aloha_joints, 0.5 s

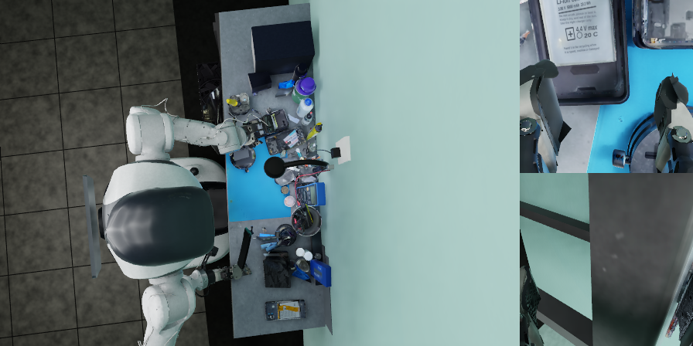R joints 57 33 -136 -107 -149 30 46, 161 -269 -43, 84 6 -54, 54 2 84, 102. L joints 104 -71 -81 -128 88 25 -77, 321 287 66, 47 18 -86, 16 -98 -12, 64. Camera 276 14 1510, 3 8 -100, 99 -12 2
[1.810, -1.246, -1.409, -2.232, 1.536, 0.443, -1.336, 0.54, 0.996, 0.582, -2.382, -1.859, -2.603, 0.528, 0.800, 0.85]

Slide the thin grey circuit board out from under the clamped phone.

[1.954, -1.245, -1.234, -2.352, 1.670, 0.517, -1.300, 0.47, 0.905, 0.451, -2.281, -1.811, -2.462, 0.644, 0.687, 0.84]
